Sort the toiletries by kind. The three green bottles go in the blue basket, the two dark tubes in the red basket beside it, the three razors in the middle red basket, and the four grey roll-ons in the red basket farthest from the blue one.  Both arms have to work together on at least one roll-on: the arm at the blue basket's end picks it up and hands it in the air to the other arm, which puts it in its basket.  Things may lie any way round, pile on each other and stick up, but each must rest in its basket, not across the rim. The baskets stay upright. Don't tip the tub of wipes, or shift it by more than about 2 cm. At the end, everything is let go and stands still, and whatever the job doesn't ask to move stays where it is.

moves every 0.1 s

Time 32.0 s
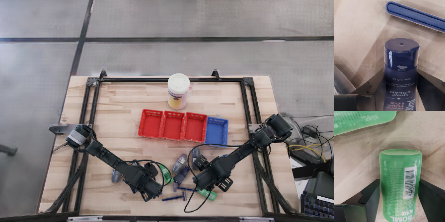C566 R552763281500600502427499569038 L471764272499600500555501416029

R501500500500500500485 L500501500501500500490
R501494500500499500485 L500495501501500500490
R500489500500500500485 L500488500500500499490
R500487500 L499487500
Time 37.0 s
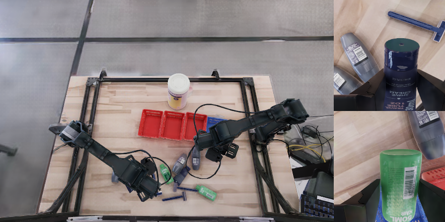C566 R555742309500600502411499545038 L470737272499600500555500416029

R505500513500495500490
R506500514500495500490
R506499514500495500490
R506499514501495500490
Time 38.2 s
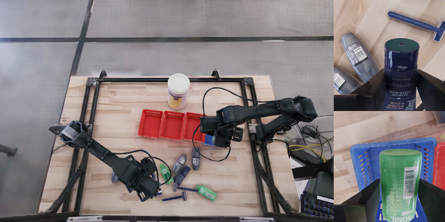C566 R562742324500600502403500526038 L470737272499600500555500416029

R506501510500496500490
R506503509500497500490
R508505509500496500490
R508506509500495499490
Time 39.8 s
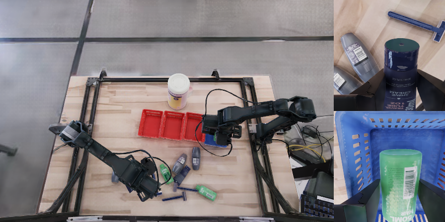C566 R567758330500600502402500517038 L470737272499600500555500416029

R501511500
R500509500
R501507500500500500514
R500505500500500500505
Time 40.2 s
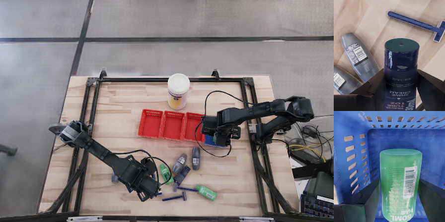C566 R566761330500600502402499517043 L470737272499600500555500416029

R501503501
hold
R501495500
R501488500
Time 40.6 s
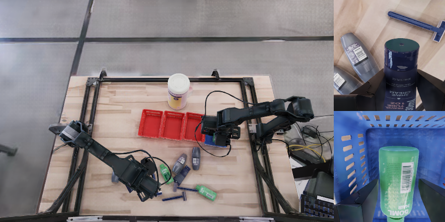C566 R566760330499600502402499518043 L470737272499600500555500416029

R499487500
R500487500
R500486500
R501485500
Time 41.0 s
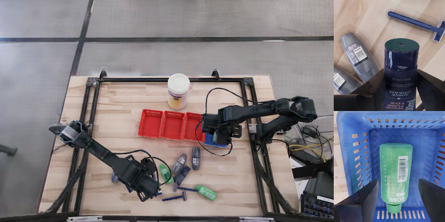C566 R566754330499600502402499517043 L470737272499600500555500416029

R501486500
R500486500
R500485500
R501485501
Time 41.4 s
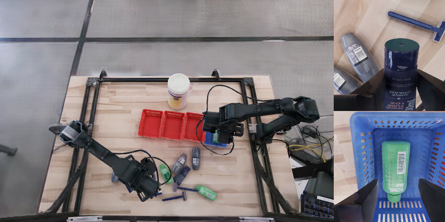C566 R566749330499600502402499517043 L470737272499600500555500416029

R501486500
R500486500500500500514
R500485500500500500514
R500487500500500500509
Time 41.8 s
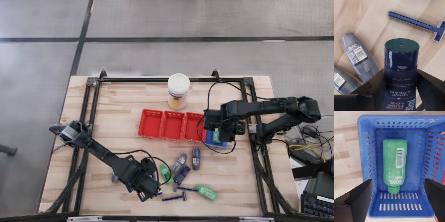C566 R566743330500600502402499517056 L470737272499600500555500416029

R501493500
hold
hold
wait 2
R497500498500498500500
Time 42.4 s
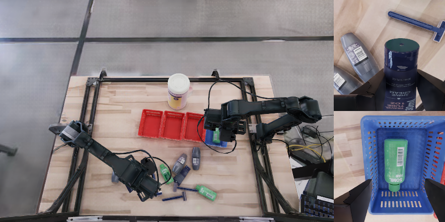C566 R567742330500600502401500517056 L470737272499600500555500416029

R488498489500491500500
R476496476500482500500
R466496462500474500500
R462498447500468500500
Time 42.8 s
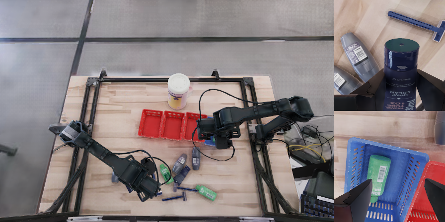C566 R556741319500600502400500490056 L470737272499600500555500416029

R462500432500464500500
R467503420500461501500
R477507412500461501500
R489511410500462500500
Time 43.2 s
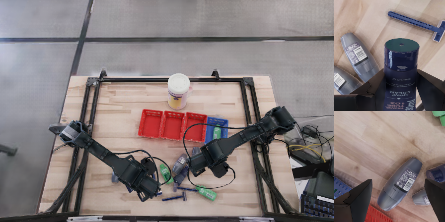C566 R545743287499600501419500441056 L470737272499600500555500416029

R499514414500465500500
R506514425500471500500
R510512443500477500500
R508508465500486500500
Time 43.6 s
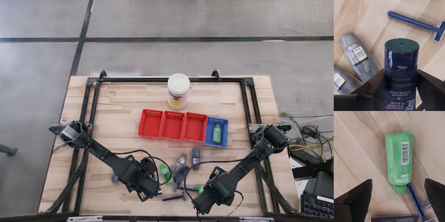C566 R547749260499600501447500415056 L470737272499600500555500416029

R503503486500495500500
R500501498
hold
hold
